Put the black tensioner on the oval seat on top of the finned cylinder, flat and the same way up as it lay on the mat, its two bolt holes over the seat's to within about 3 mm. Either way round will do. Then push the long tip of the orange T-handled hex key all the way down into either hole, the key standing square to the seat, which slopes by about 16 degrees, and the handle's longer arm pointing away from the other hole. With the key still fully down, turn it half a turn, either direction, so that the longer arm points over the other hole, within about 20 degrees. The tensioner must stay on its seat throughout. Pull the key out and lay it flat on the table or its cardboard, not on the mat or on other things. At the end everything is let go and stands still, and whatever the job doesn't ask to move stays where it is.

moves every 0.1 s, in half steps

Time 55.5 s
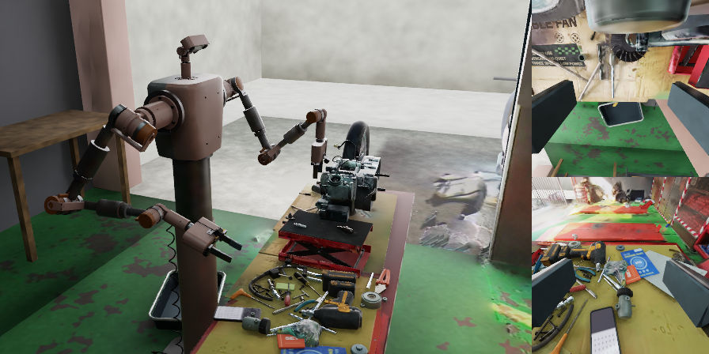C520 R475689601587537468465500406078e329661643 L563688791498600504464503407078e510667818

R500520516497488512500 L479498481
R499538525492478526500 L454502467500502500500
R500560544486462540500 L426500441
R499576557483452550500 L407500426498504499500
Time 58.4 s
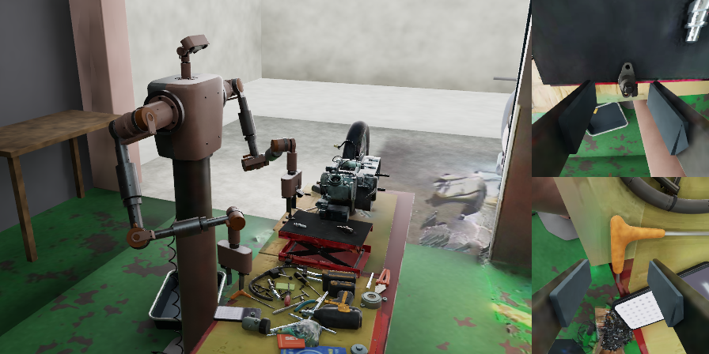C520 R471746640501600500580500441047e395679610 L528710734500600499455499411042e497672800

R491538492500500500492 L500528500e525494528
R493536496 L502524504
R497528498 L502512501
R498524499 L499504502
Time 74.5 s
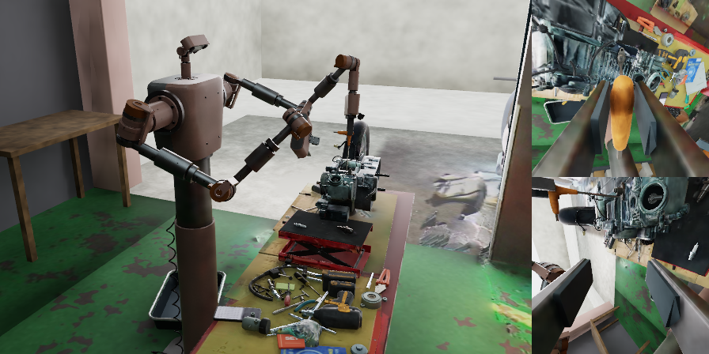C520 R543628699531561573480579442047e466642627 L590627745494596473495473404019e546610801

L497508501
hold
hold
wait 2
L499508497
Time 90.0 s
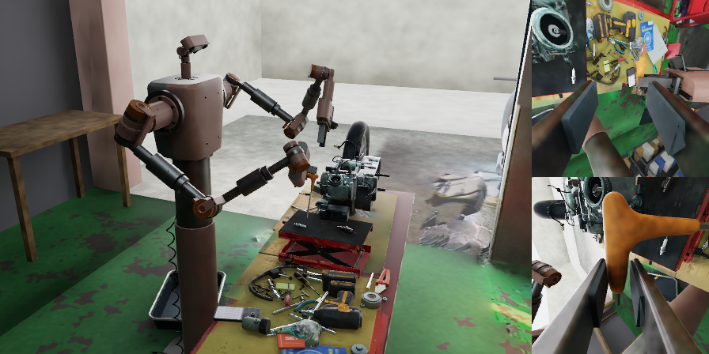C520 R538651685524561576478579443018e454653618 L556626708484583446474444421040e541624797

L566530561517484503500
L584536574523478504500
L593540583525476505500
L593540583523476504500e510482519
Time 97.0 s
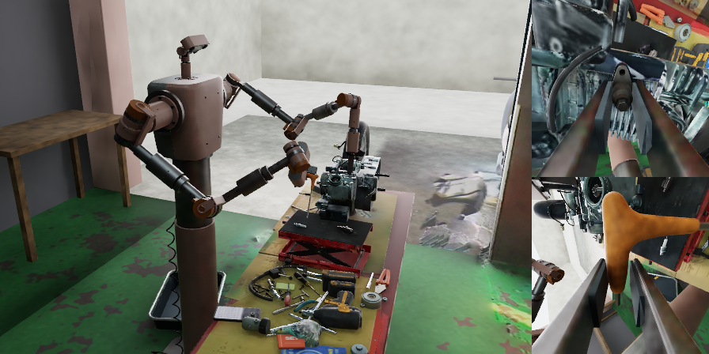C520 R538651685524561576478579443018e454653618 L591665734493596473486473405016e542627805

L501496494
hold
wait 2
L501500498
L503500499
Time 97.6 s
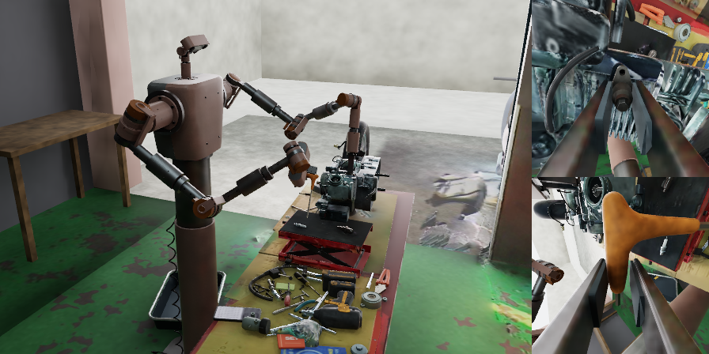C520 R538651685524561576478579443018e454653618 L591665733492596473486473405016e542626804

hold
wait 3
L500500504
L498502508499498502500
L499502506
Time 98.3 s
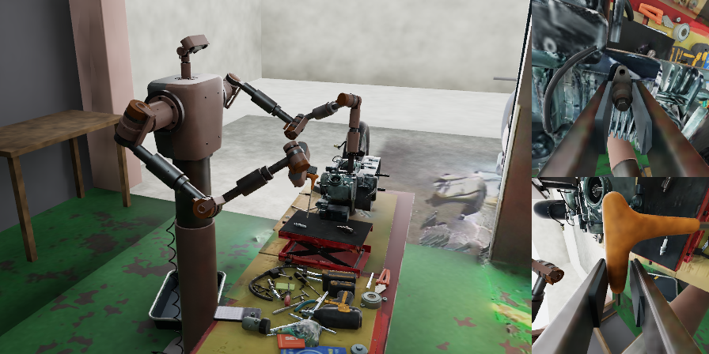C520 R538651685524561576478579443018e454653618 L591664733492596473487472405016e542626804

hold
hold
hold
L501500503
L502502504
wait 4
L501500503
L501502503
hold
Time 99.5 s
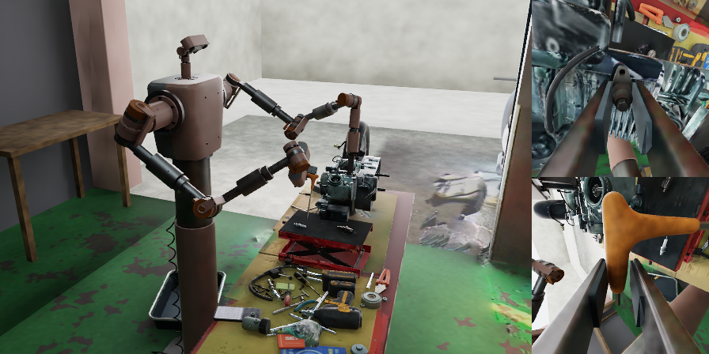C520 R538651685524561576478579443018e454653618 L591665734492596472487472405016e542627804

hold
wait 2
L500500500500500500519
L500500500500500500519
L502500501500500500507
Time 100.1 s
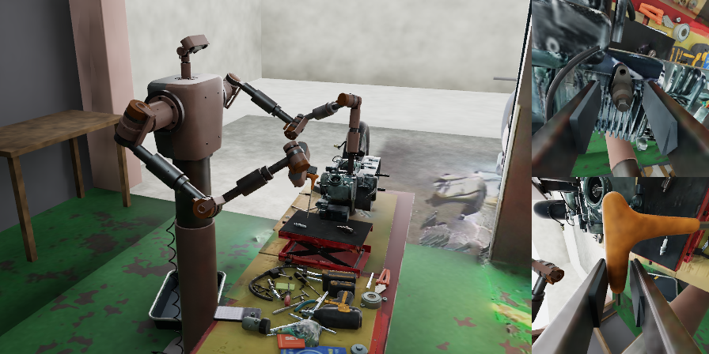C520 R538651685524561576478579443018e454653618 L591665734492596473487472405035e542626804

hold
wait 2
L501476505
L504450514
L501432514500500500509
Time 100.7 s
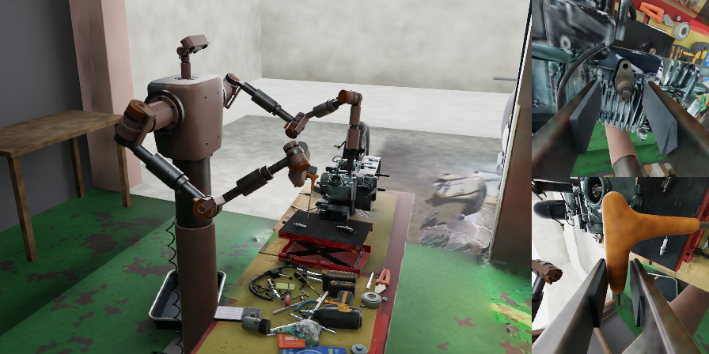C520 R538651685524561576478579443018e454653618 L591662735491596473487472405035e542625805

L497424510498500499509
R504488516 L471418486491504499506
R508476530 L450416467486508501500
R512468539498498499490 L432418449480510502500e488510465
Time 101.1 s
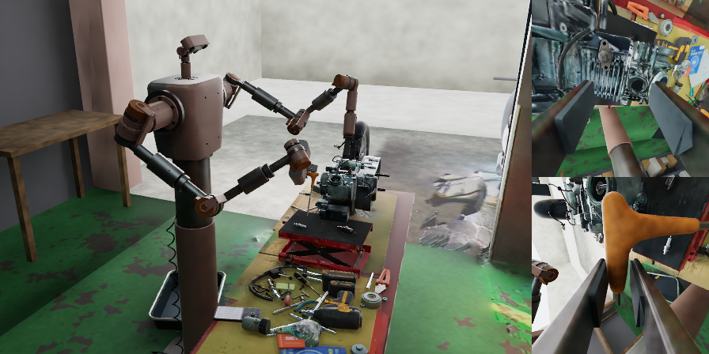C520 R539649688524561576478579443018e456652620 L584643733490594467485466407046e544621804

R514466540 L422422439477512500500e484518456
R514466540497500501490 L416424433477512500506
R514466540 L415426435478512501506
R513464542 L419426437478512501505
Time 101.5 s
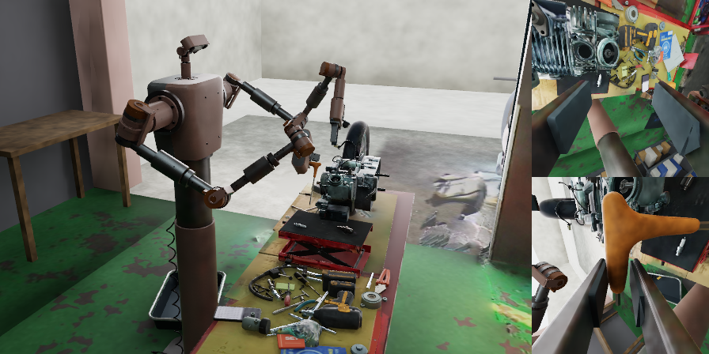C520 R542642696524562575478578442018e462646625 L568627720486587454478452415052e541623795

R513466542498498499490 L422428439478512501500
R513466542 L437456445483508502500
R514466540497500498490 L452482451488506500500e497506494
R512474532 L473506466493504500500e502506513
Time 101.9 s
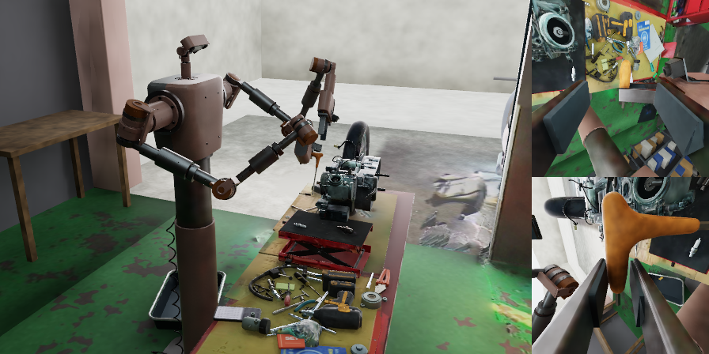C520 R544635704524563574479578441018e467641629 L555619709482582445474442423054e538624790

R507480525 L488520481
R502490513 L497516494
R501496505 L498506496
hold
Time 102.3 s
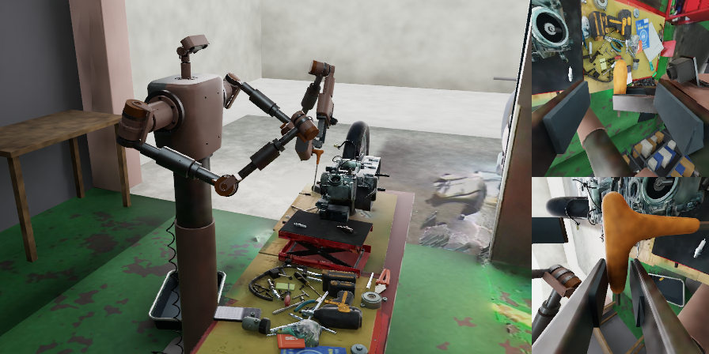C520 R545633706524563574479577440018e468639631 L555622708482581445474442423054e538625791

hold
hold
L499524486501498498492
L498546471502498497492
L494550471502500497490
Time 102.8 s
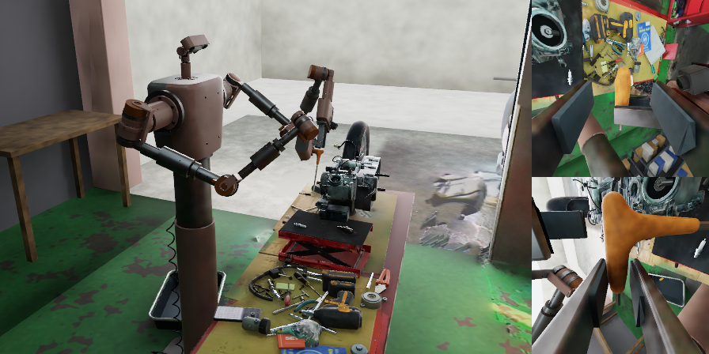C520 R545633707524563574479577440018e468639631 L555627705484582445474443422046e537628791

L493542475501500498492e501512514
L493534480500500500492e506504522
L496530484502500501494
L498518492502500501469
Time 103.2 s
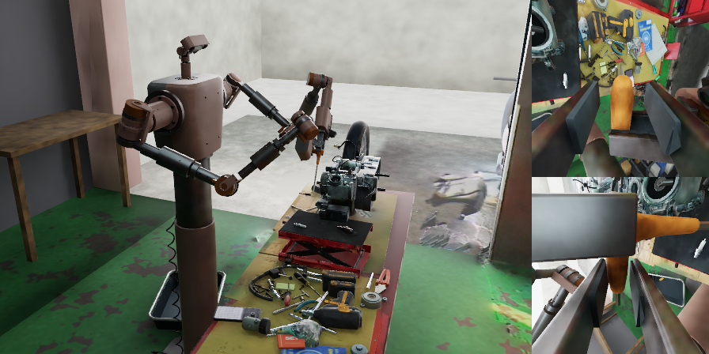C520 R545633707524563574479577440018e468639631 L553633700484582445473443422028e537629792

L499506497500500500470
L500500500500500500488
L500500500500500500489
L500500500500500500489
L500500500500500500489
R500500500499500502525
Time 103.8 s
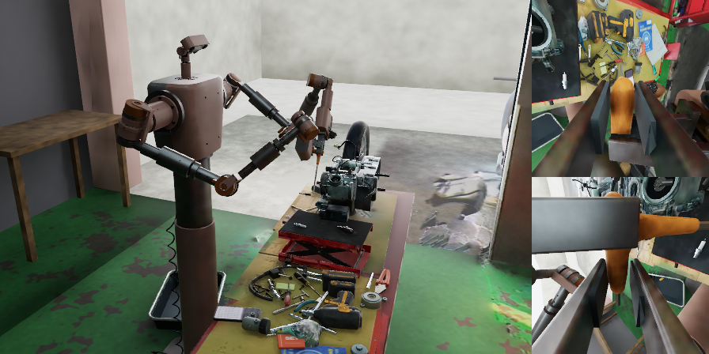C520 R545633707524563574479577440024e468639631 L553634700484582445474443422019e537630792

R500500500499500502525
R500500500500500500512
hold
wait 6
R493484480499504497505 L512494523503498499490
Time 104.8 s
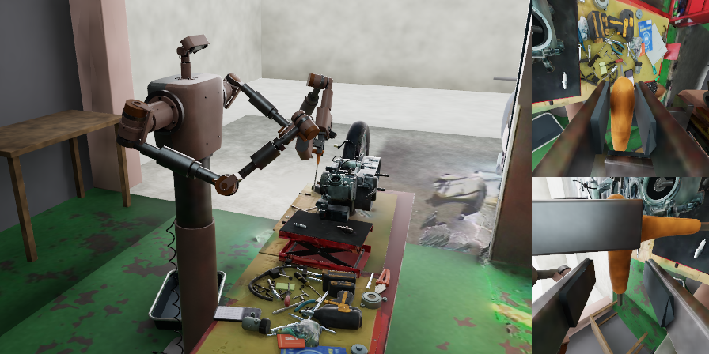C520 R545633706524564573478577440044e468639630 L554634701484582445474443422019e537629793

R488468461497508494505 L523486543
R491466460498508492500 L546458568509494501490
R493474468500508493500 L563432583516490500490
R496488484 L579430599521486500490
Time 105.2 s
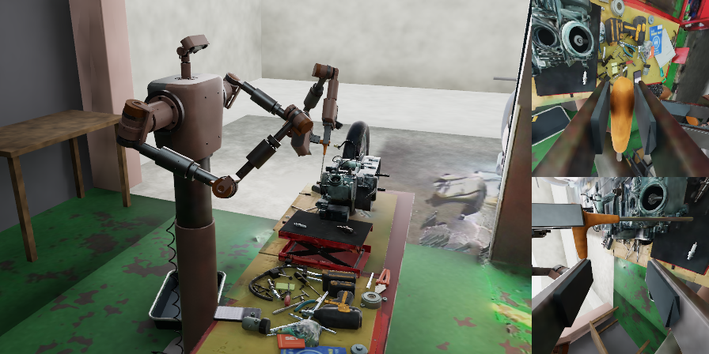C520 R543627700531563571479578441047e468639626 L563626715486587452478450416019e542621798

R499496495 L586442607521484500490
L592466613521482500490
L591484615522482499490
L580500601521484500490
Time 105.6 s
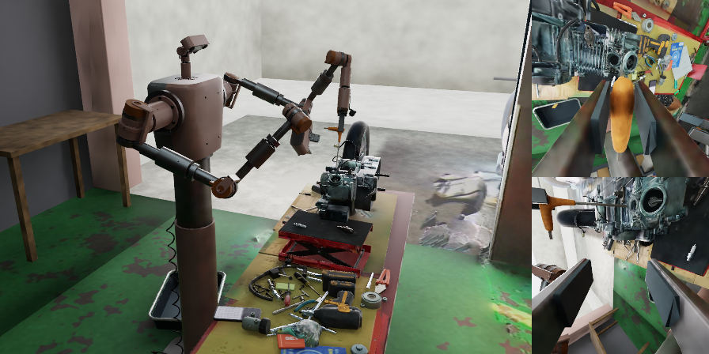C520 R543626699532563571479578441047e467639626 L581620737491593464488464408019e548608806

L569508588518486501490e506476517
L553512568514488499490e501490505
L541510549510490499490
L522512517504496500490
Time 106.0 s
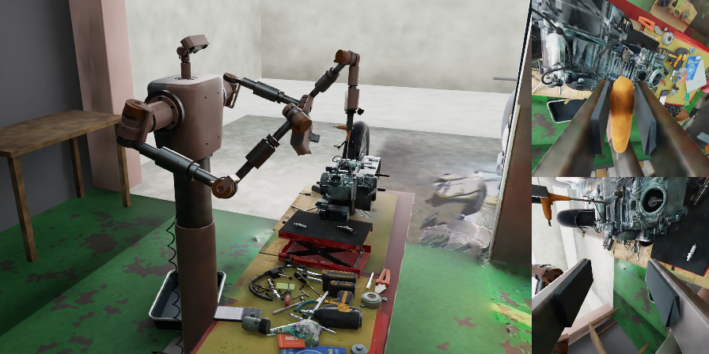C520 R543626699532563571479578441047e467639626 L591623750493596473494472404019e549605809

L509514496503498499490
L500514484
L497514482e493514473
L496508486e495510476
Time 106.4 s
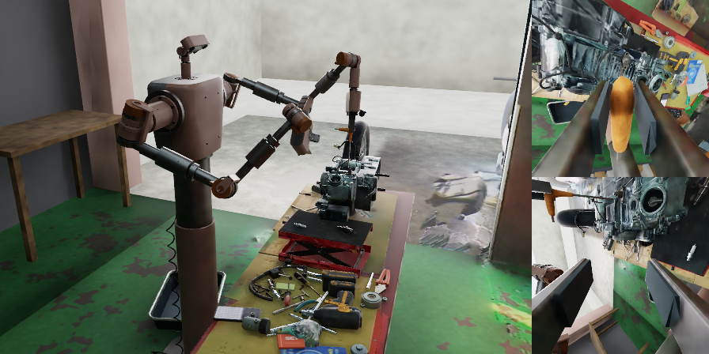C520 R543626699532563571479578441047e467639626 L592625748495596474495473404019e548605807

L497502494
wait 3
L498502499
L498504496
L498504496
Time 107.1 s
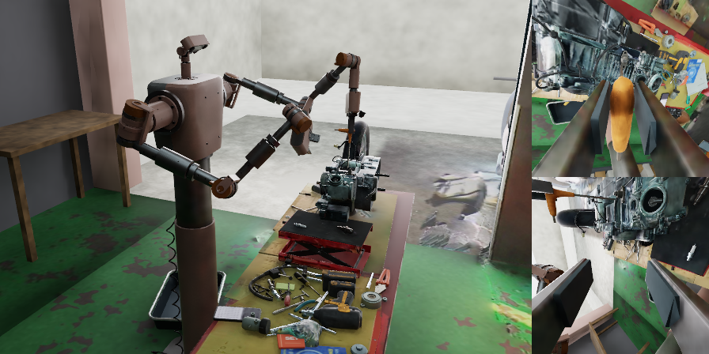C520 R543626699532563571479578441047e467639626 L592625747495596474495473404019e548606806

L496504495
L496502495
L498502496e495508481
L498502496e495508481
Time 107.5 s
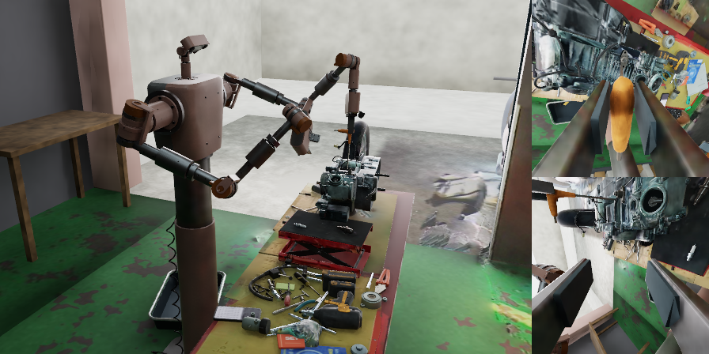C520 R543626699532563571479578441047e467639626 L591626746495596474495473404019e547607805

L497504494
L498504496
L498502496
L498502496
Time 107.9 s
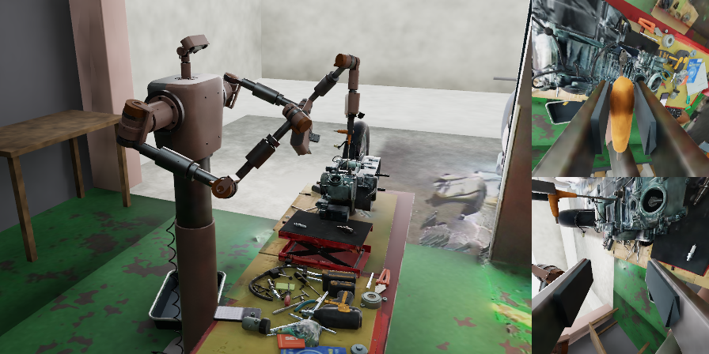C520 R543626699532563571479578441047e467639626 L591626746495596474495473404019e547608804

L496502495
L496504495e495506485
L498502496e496506484
hold
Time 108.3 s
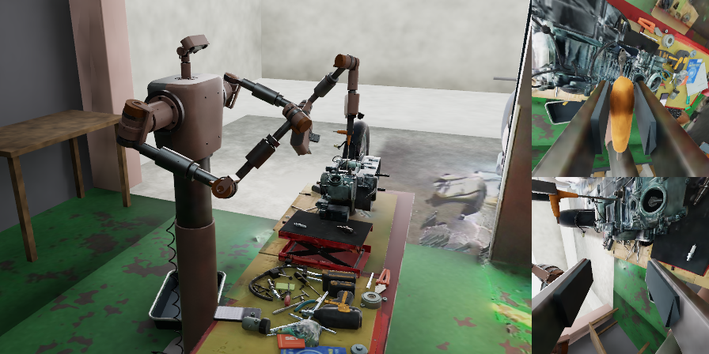C520 R543626699532563571479578441047e467639626 L590626745495596474495473404019e546609802

hold
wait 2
L499506497
L499512495
L499508497
